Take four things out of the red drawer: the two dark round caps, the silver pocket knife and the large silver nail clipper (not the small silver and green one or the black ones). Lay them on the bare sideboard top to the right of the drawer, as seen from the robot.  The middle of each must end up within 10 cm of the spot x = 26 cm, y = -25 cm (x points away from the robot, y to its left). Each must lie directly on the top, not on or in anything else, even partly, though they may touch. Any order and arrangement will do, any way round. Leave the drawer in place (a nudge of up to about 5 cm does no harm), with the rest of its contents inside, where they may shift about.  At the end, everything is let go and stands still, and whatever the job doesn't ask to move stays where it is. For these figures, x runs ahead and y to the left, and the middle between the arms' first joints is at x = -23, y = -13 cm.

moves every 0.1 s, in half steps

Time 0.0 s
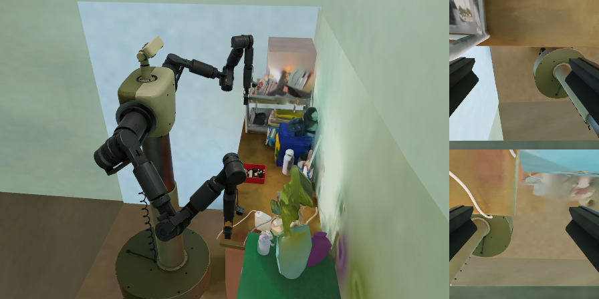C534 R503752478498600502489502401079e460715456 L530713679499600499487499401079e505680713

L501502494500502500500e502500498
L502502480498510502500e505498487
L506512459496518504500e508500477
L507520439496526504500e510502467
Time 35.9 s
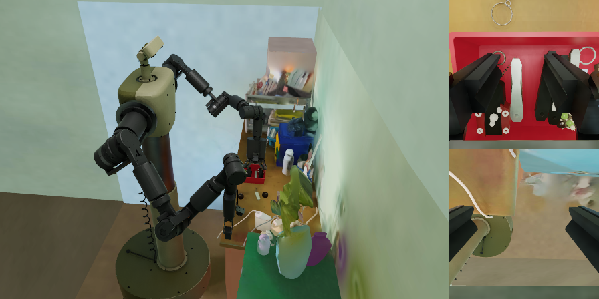C534 R503752478498600502489502401079e460715456 L538773586497597477401500513032e500697662

L510508503500500500482
L502518496
L500516496
L500510496
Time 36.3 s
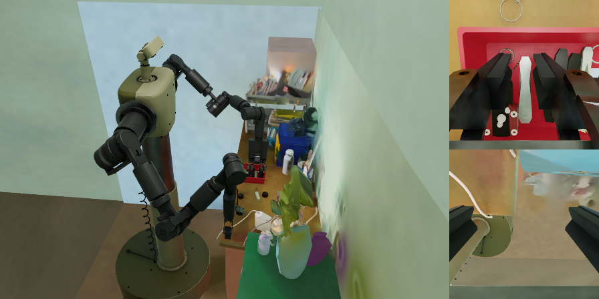C534 R503752478498600502489502401079e460715456 L540774586498597477401501512021e500697662

L500506498500500500485
L500502500500500500485
L500500500500500500490
L500500500500500500495
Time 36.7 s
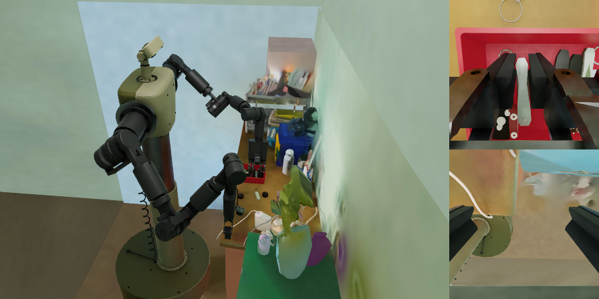C534 R503752478498600502489502401079e460715456 L540775586498597477401501512012e500697661

L500500500500500500495
L498500500500500500495
L500492500
L500484500
L500476500
L498474500
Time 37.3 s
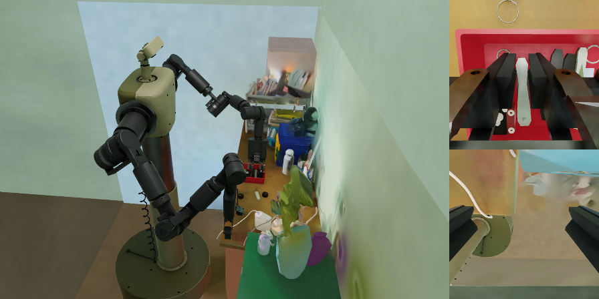C534 R503752478498600502489502401079e460715456 L539772586497597477401500513012e500696661

L500472500
L500472500
L500472500
L500472498
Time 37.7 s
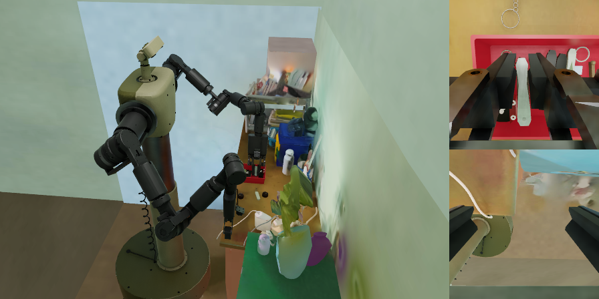C534 R503752478498600502489502401079e460715456 L539767586497597477401500512012e501694662

L502472500
L502476500
L500476500
L500474500
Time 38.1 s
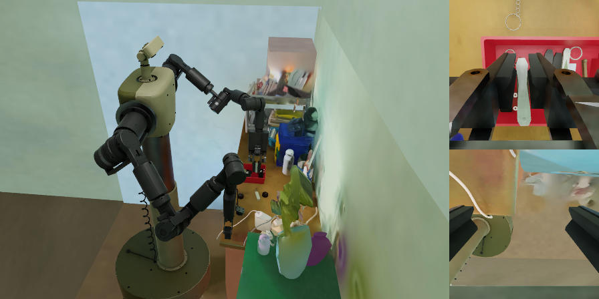C534 R503752478498600502489502401079e460715456 L539761586497597477401500512012e502691662

L500472500
L500472500
L500472500
L500472498
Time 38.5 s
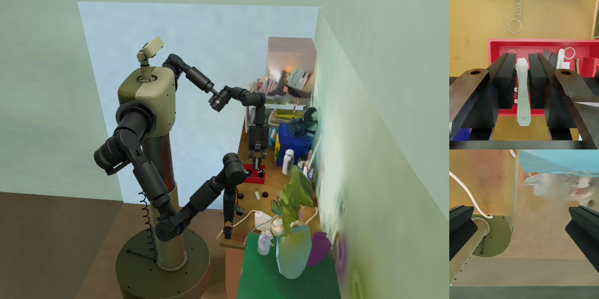C534 R503752478498600502489502401079e460715456 L539755586497597477401500512012e503688661

L500470498
L500476500
L500488500
hold
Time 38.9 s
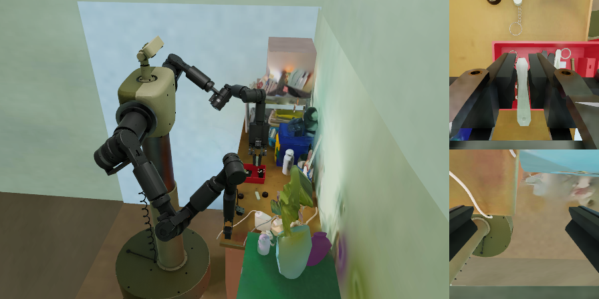C534 R503752478498600502489502401079e460715456 L539751586497597477401500512012e503686661

hold
hold
L499508488498496500490e498504496
L491524453494486499490e490516485
L481540414490476497490e481530470
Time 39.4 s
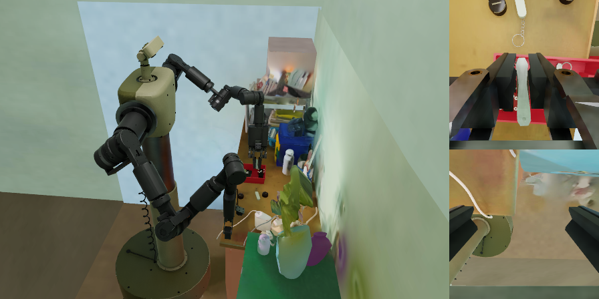C534 R503752478498600502489502401079e460715456 L539752581499597475400501506012e503687660

L468548391484472500490e472538461
L459542382480472500490e470540461
L459530398482478500490e472530467
L471516435490488501490e482518478
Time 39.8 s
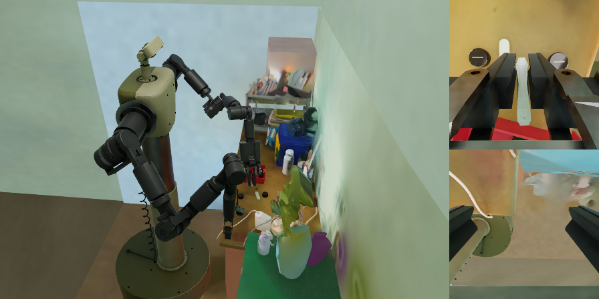C534 R503752478498600502489502401079e460715456 L531761557506592462401500485012e497695652

L487504475e493506489
L498500496
hold
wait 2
L500512500
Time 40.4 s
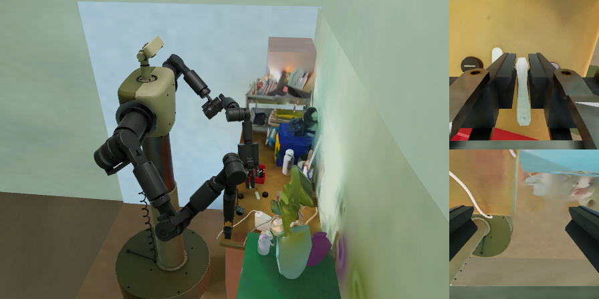C534 R503752478498600502489502401079e460715456 L530762554506592461401500484012e496695650

L500524500
L500528500
L500528500
L500528500e486524498
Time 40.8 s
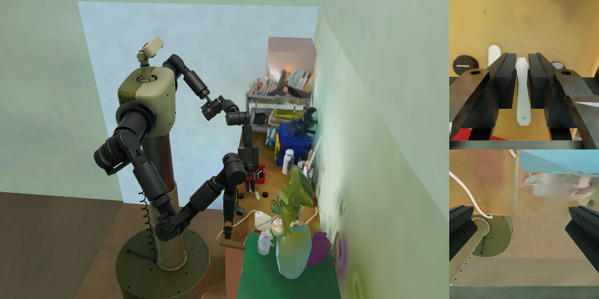C534 R503752478498600502489502401079e460715456 L530767554507592461401500484012e495698650

L500528500e485524496
L498522498
L500514500
L500510500
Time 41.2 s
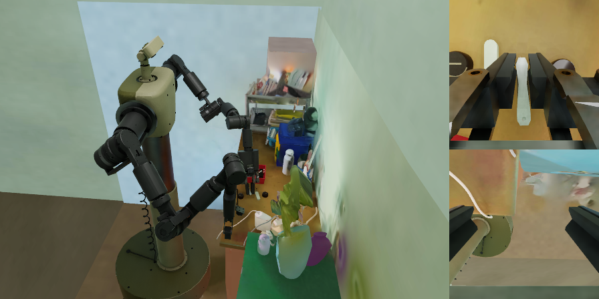C534 R503752478498600502489502401079e460715456 L530772555506592462401500484012e493701650

L500506500500500500514
L500502500500500500512
L500500500500500500510
hold
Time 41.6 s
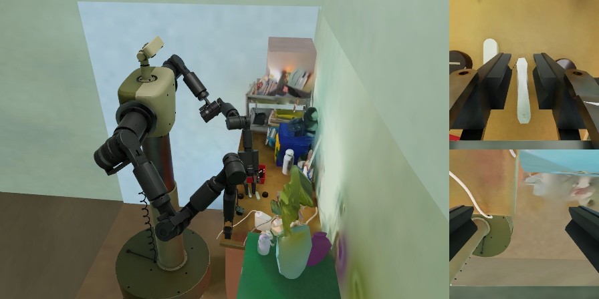C534 R503752478498600502489502401079e460715456 L530772555506592462401500484022e493701650

hold
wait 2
L500488500
L500476500
L500472500
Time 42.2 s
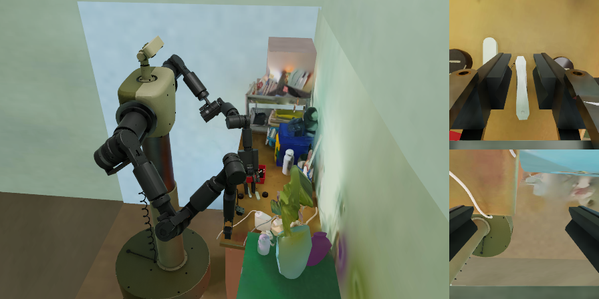C534 R503752478498600502489502401079e460715456 L530770555506592462401500484022e493700650

L500480500
L500480500498500500540
L500474500498500500540
L500472500500500500540
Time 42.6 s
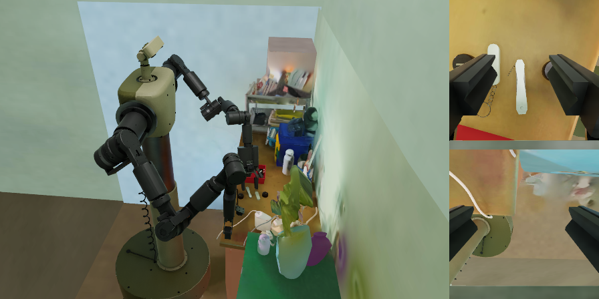C534 R503752478498600502489502401079e460715456 L530765555506592461401500484057e494699650

L500472500500500500526
L500482500500500500514
L500494500500500500507
hold
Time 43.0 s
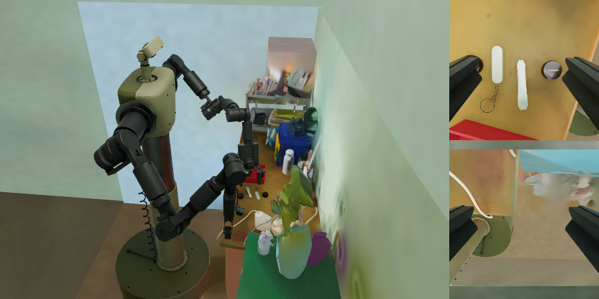C534 R503752478498600502489502401079e460715456 L530762555506592461401500484075e495696650

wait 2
L504458504e510476501
L505380513e529436505
L502368516e529428507
L501436510e515462504
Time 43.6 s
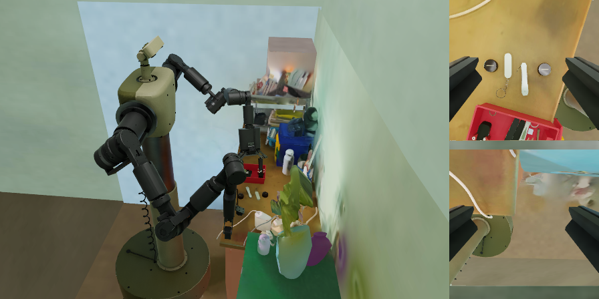C534 R503752478498600502489502401079e460715456 L530741556507592460401500484075e499687651

L500486502
hold
hold
hold
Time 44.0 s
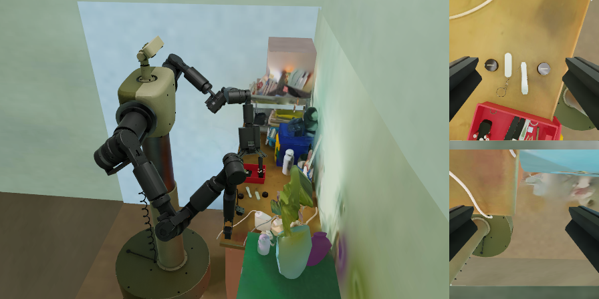C534 R503752478498600502489502401079e460715456 L530741557507592461401500484075e499686651

hold
hold
hold
hold
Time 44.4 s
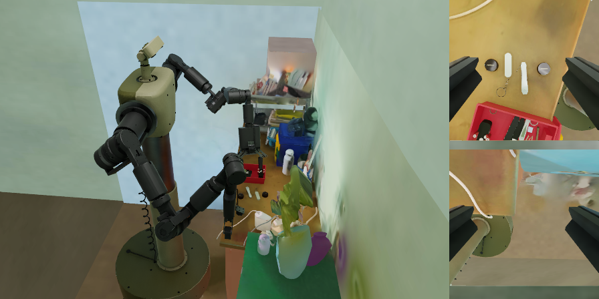C534 R503752478498600502489502401079e460715456 L530741557507592461401500484075e499686651

hold
hold
hold
hold
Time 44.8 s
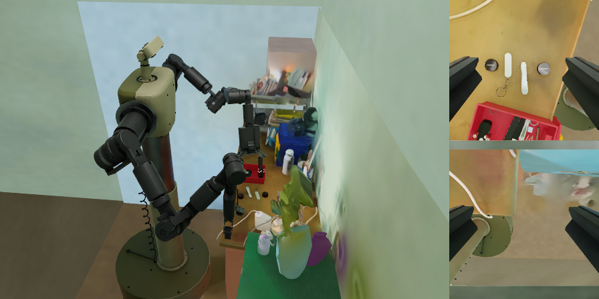C534 R503752478498600502489502401079e460715456 L530741557507592461401500484075e499686651

done
